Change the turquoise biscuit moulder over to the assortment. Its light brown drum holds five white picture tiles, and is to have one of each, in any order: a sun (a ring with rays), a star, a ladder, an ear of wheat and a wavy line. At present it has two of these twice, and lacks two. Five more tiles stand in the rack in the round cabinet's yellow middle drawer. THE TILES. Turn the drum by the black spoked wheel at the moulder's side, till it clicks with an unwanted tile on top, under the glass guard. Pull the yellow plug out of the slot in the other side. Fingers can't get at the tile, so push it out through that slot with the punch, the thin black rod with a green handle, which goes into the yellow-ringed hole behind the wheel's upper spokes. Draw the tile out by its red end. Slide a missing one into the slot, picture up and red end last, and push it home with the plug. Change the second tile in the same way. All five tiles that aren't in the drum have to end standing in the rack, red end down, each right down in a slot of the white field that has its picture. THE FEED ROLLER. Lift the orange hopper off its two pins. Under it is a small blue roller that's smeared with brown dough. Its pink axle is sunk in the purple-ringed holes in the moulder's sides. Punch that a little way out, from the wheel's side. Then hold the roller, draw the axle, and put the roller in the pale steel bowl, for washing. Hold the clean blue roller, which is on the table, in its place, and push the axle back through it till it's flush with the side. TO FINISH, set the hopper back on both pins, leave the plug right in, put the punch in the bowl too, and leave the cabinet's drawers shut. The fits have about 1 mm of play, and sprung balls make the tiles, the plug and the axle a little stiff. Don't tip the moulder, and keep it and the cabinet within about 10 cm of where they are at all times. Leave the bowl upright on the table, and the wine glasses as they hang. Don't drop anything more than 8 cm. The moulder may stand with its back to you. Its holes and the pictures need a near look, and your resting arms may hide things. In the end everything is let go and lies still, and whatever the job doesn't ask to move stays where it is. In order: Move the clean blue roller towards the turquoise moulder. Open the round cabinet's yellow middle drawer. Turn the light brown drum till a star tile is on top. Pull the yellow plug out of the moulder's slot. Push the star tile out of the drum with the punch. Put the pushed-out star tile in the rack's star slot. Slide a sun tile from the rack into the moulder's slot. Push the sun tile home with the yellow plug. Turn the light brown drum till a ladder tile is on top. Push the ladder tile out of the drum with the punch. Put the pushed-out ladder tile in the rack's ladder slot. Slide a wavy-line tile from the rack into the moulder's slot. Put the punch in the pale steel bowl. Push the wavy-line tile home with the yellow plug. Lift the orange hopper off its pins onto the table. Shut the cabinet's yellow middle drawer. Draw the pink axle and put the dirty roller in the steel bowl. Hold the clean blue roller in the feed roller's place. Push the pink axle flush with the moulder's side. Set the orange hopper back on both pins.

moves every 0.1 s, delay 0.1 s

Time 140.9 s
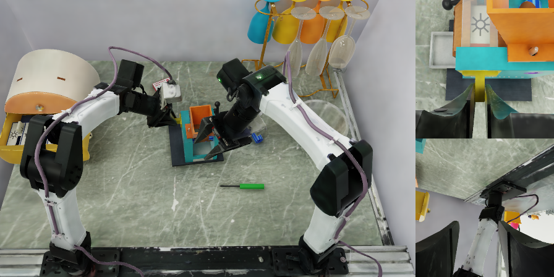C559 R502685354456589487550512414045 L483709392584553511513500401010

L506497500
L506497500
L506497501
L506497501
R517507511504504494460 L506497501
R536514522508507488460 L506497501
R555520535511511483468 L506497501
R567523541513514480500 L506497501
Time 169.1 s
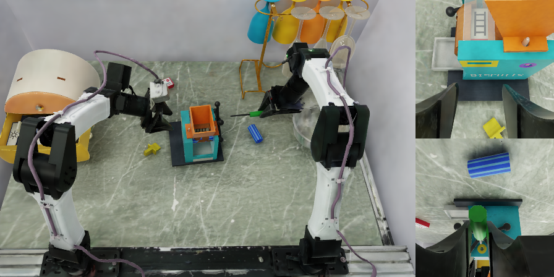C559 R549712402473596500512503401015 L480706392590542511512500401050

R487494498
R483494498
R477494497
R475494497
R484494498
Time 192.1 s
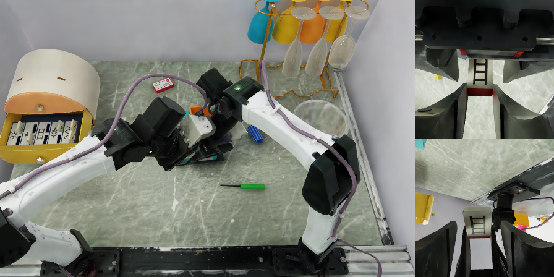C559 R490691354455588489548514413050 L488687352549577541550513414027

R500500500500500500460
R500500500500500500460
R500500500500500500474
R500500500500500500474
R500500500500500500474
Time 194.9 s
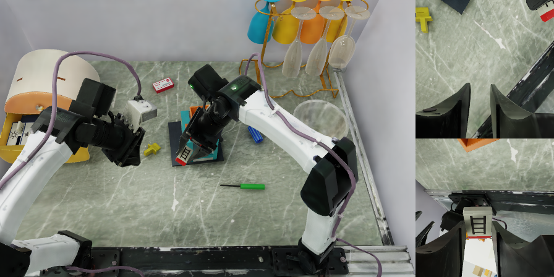C559 R489688352454589498584542467027 L460685349556579525565478427022

R483501509547437499490 L502478501471485475500
R482498511549437499490 L512477502469483474500
R479496511549439499490 L523475504469482472500
R478494511548441499490 L529474507469481471500
R479492510541453500490 L535473511472482472500
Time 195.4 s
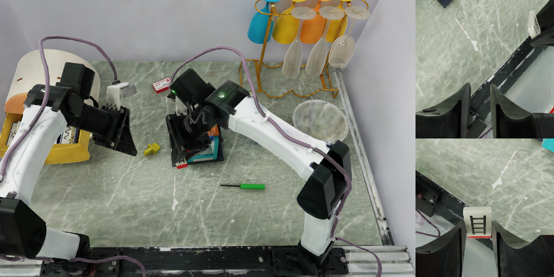C559 R484688351453588507578537550028 L460683353569571513568442455022

R482490509534463501490 L538473516475483474500
R486490508525475502490 L536476515483489481500
R489490506519482502490 L534480511490495487500
R492491505513489503490 L525482505495500491500
R492491504510492503490 L516482503498500492500
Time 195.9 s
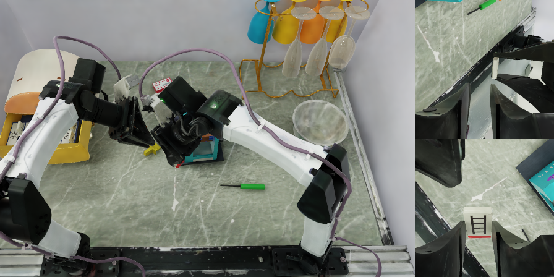C559 R481687351451586514553517583028 L470681358579561510561423482022

R493493503507495503490 L507481503499500493500
R492492503506496503490 L505482501500500494500
R492492503505496503490 L504483500500500494500
R492492503505496503490 L504484500500501494500
R492493502504497503490 L503486499500501495500
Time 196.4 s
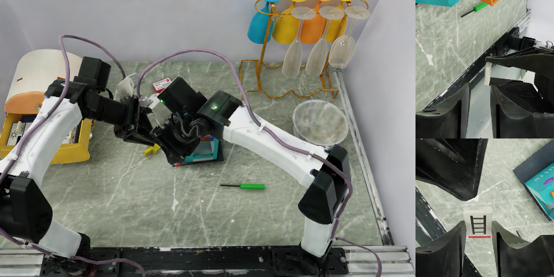C559 R480687352450585515550514586028 L473679359580559510559421483022

R494493502504498503490 L502489499500501497500
R496494502502499502490 L500495499
R498495502 L499500498
R500497501 L498503498
R500497501 L498503498
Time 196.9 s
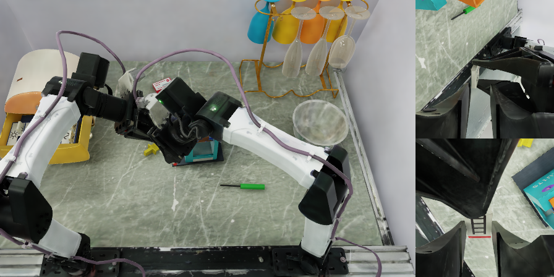C559 R479686352448584516547512587028 L474675359583555510556419481022

R500497501 L499503499
R500497501 L499503499
L499502500
L499502501
R502502500
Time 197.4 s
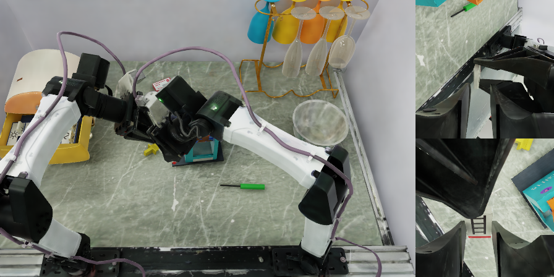C559 R478685352447583517547512588028 L474675358583556508556419482022

R502503500
R502503500
R502503500
R502503500
R501502499
R501502499
R500502499
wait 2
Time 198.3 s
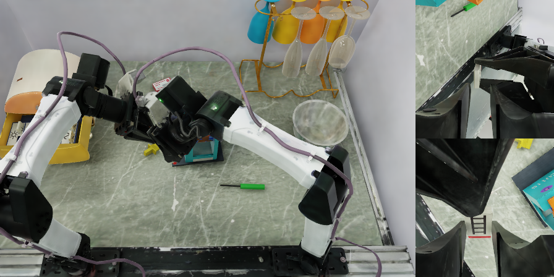C559 R479685352448583517547512588028 L474676358583556508556419482022

L503505501501500498500
L505509501503500497500
L509513499502500496500
L511514495501500496500
L514508491502500497500
L517504486502501497500
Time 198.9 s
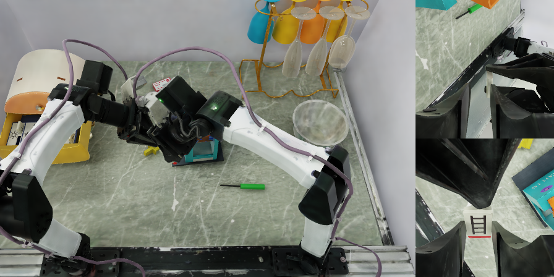C559 R479685352448584517547512587028 L475682359583555509556419484022

L514499487502501497500
R496499503 L510497490
R493497505502500504490 L506498492
R494497505502500503490 L504498493
R497499502 L503499493
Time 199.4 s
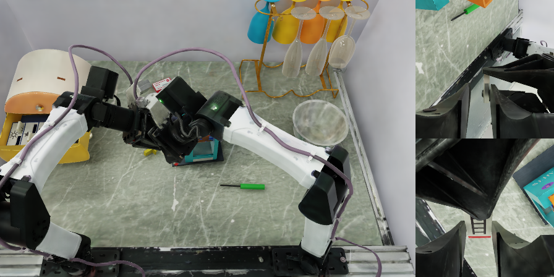C559 R479685352448584516547512587028 L478682357584553509554418482022

R500502499 L503498494
R502503498 L503498494
R503503499 L502496496
R503503499 L501497498
R502503499
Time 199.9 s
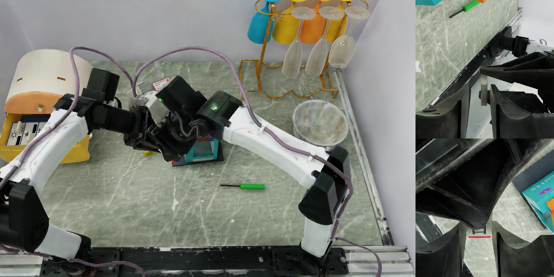C559 R478685352447583517547512588028 L478682356584553509554418482022

R502502498
R502503498
R502503498
R502502499
R502502499
R502502499
R501502499
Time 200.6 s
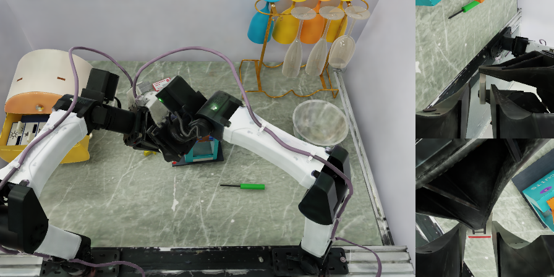C559 R478685352447583517547512588028 L478682356584553509554418482022

hold
hold
hold
L500500500500501500478
L500500500500501500478
L500500500500500500486
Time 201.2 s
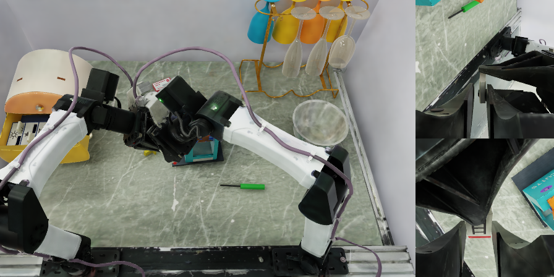C559 R479685352448583517547512588028 L479682355585552509553417482010

L499501501500500501494
L499501501500500501494
L499501501500500501494
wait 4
R500500500500500500518
R500500500501500501518
R500500500501500501518
L500499502
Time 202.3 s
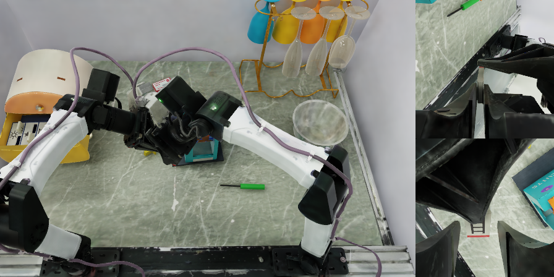C559 R479686352448584516547512587044 L479683355585553507553417483007

R500497501 L500497503
R499495501 L500496503
R499495501 L500496503
R508488496 L501496503
R519482492500499500500 L501496502
